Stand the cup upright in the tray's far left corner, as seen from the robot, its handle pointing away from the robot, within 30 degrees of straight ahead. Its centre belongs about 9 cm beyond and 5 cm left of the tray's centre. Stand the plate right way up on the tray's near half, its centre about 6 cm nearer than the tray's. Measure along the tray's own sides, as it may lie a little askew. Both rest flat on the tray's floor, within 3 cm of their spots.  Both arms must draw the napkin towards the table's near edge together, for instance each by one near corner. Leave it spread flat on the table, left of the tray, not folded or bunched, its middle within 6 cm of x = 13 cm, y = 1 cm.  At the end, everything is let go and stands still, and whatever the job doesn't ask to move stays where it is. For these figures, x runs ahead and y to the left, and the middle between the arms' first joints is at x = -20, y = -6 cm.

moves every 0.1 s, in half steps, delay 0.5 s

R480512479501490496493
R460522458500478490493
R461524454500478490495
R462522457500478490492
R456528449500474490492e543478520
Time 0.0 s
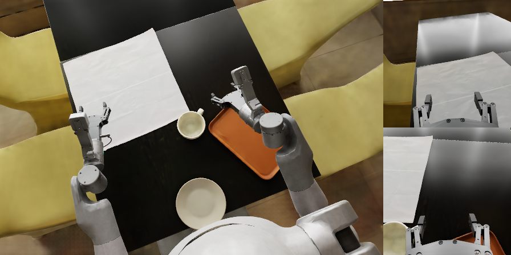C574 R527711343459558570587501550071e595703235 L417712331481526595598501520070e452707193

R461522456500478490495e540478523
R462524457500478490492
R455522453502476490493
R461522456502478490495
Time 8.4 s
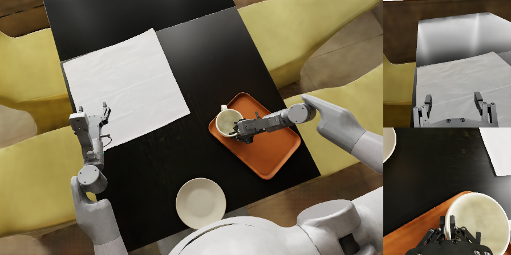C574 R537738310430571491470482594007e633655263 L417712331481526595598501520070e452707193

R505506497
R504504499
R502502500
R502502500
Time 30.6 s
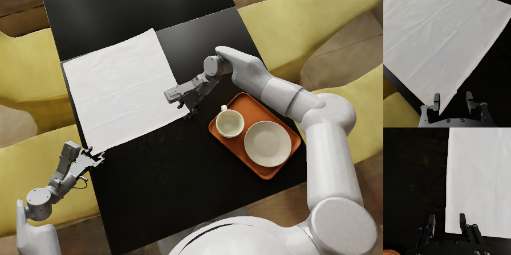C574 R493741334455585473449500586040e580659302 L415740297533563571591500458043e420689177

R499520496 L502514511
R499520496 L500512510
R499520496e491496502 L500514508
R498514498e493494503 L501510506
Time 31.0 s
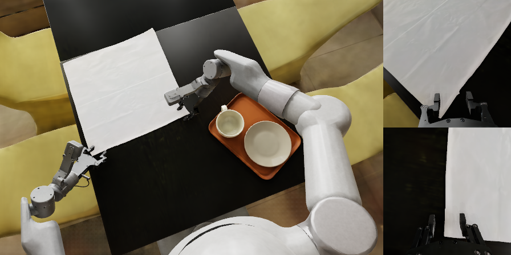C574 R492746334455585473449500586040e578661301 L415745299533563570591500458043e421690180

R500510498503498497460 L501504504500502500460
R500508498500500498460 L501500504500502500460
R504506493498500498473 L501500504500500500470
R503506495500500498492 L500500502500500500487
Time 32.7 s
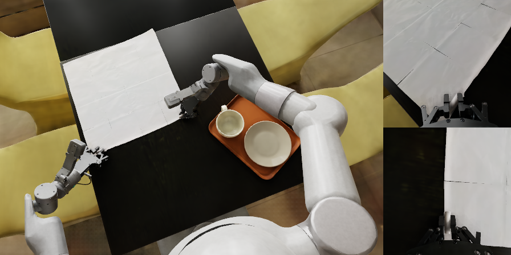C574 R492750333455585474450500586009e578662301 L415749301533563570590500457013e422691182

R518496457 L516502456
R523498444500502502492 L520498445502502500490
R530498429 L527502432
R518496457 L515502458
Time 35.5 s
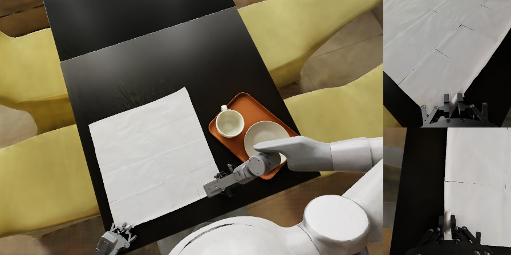C574 R524750262454585475452500588009e625654277 L446748233536563569589500454013e448660129

R505500487 L507498489
R505500487 L507498489
R504498491 L504500491
R501498494e506504491 L503498497
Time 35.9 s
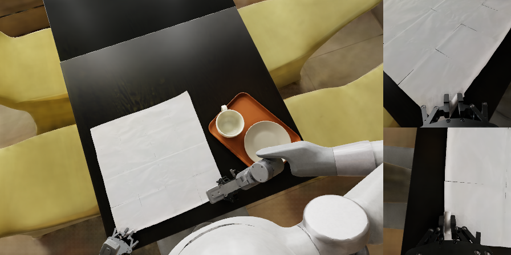C574 R525750258454585475452500588009e626653276 L447748229536563569589500454013e451658128

hold
hold
hold
hold
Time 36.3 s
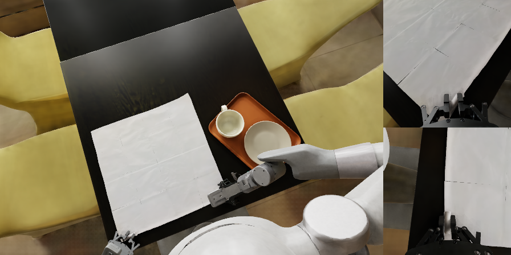C574 R526750256454585475452500588009e627653275 L448748227536563569589500454013e454658127

R500498500500502500523 L500500500500502500519
R500498500500502500523 L500500500500502500519
R499500504500500500519 L500500500500502500516
R500502508502500500505
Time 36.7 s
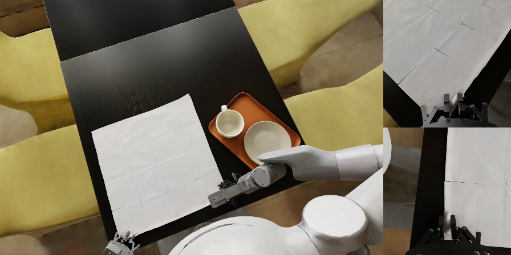C574 R527750256454585475452500588009e627654274 L448748227536563569589500454013e454658127

R500502508
R500502508
R501502504
R503480505493502513500 L496460491514500493500
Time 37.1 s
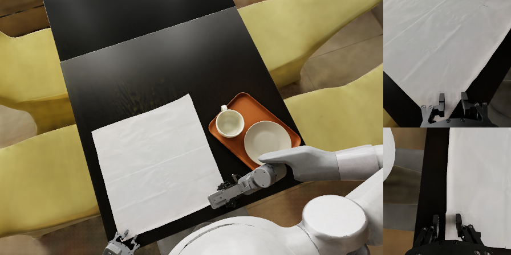C574 R527749255454585474452501588029e627654274 L448748227536563569589500454029e454658127

R505458505486502526500 L490420481528500486500
R509464504487500520500 L490454479516498491500
R508478502493500513500 L494494489e533512497
R502482500495500511500 L501502496e537522500
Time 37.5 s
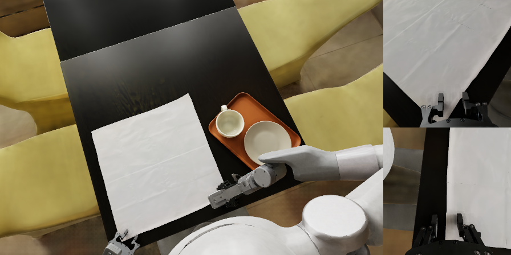C574 R526750255454585475452500588031e628653273 L448748227536563569588500453031e454657127

R502484498494500509500 L496500501
R501484496494500509500
R500484498494500509500
R503488497494500507500 Le524516503
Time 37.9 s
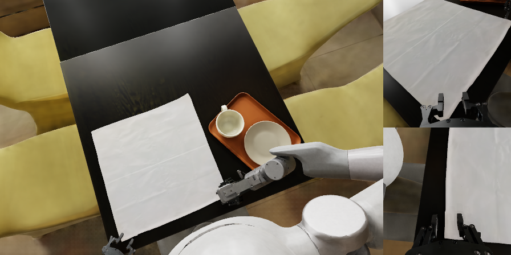C574 R527743256443576469452500588032e632647270 L447738224540551576588500453031e456654126

R500494498 Le524516503
R501496496 L497498503
R499496496
R499496496
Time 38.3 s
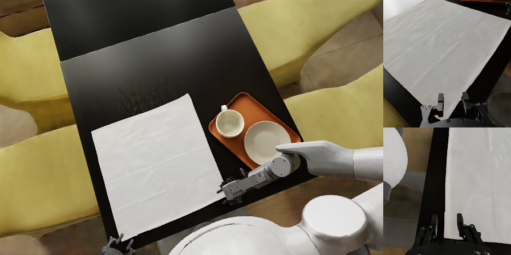C574 R527740256438571467453500588032e633645268 L447738225540551576589500454031e460657126

R497496495
R497496495
R497498495
R497498495
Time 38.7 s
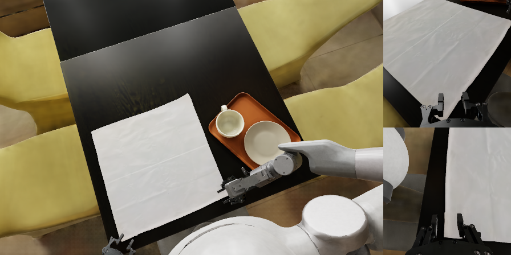C574 R528739257436569466453500588032e633644268 L447738224540551576589500454031e462658126

R499498496
hold
hold
hold
hold
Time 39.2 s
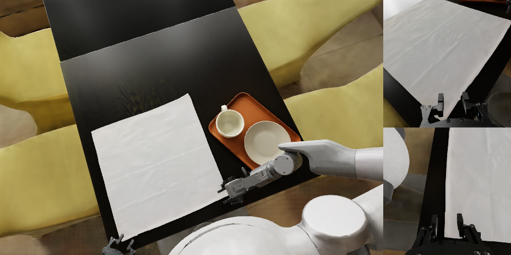C574 R528739257436569466453500588032e633644268 L447738224540551576589500454031e463658126

hold
hold
hold
hold
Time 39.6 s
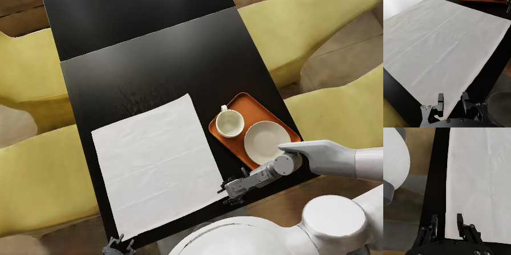C574 R528739256436569466453500588032e633644268 L447738224540551576589500454031e463658126

hold
hold
hold
hold
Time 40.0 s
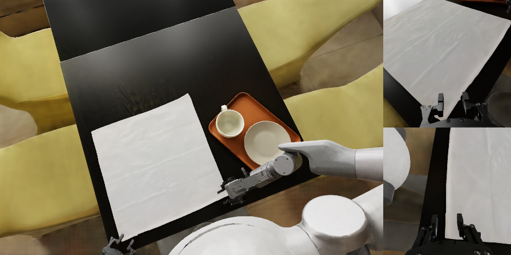C574 R528739256436569466453500588032e633644268 L447738224540551576589500454031e463658126

hold
hold
hold
hold
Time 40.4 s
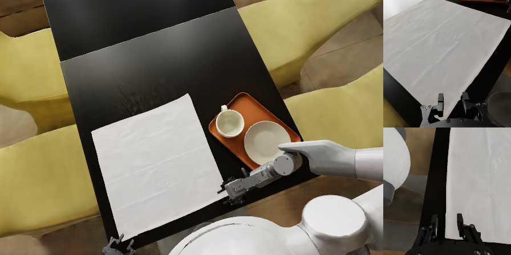C574 R528739256436569466453500588032e633644268 L447738224540551576589500454031e463658126

done
